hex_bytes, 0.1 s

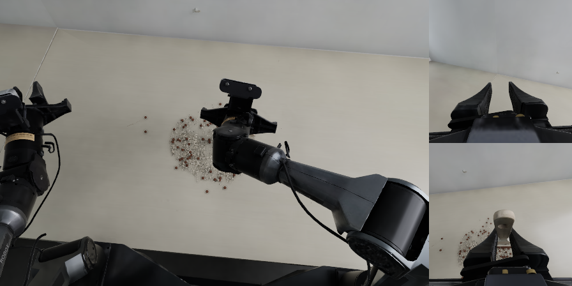R 68 607 379, 18 64 74, 97 0 -23, 23. L -381 512 364, -30 16 94, 95 -1 30, 35. Camera 790, 1 90 43, 100 -1 0

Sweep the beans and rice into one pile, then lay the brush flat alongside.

8A779B86F809815801FFF800800800800800800A4A
